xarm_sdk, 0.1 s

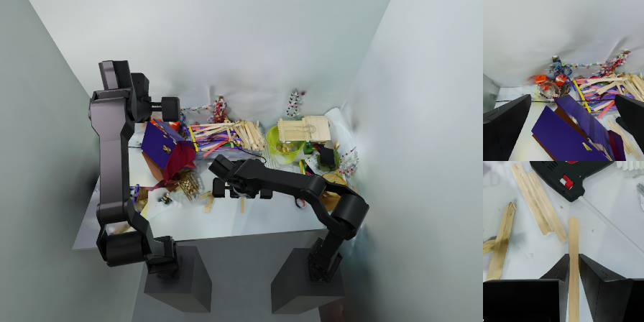R 237 12 69, 36 0 -93, -1 -100 0, 7. L 351 270 339, 75 -2 -66, -1 -100 2, 86. Camera -178 23 863, 56 -1 -83, 1 -100 2
right.set_servo_cartesian([236.6, 12.2, 69.1, -179.8, -21.4, -0.6])
right.set_gripper_position(70)
left.set_servo_cartesian([350.8, 269.8, 338.8, 178.0, -48.7, 1.0])
left.set_gripper_position(850)

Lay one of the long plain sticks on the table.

right.set_servo_cartesian([208.1, -6.1, 51.8, -179.7, -20.4, -0.3])
right.set_gripper_position(16)
left.set_servo_cartesian([350.7, 269.9, 338.8, 178.0, -48.7, 1.1])
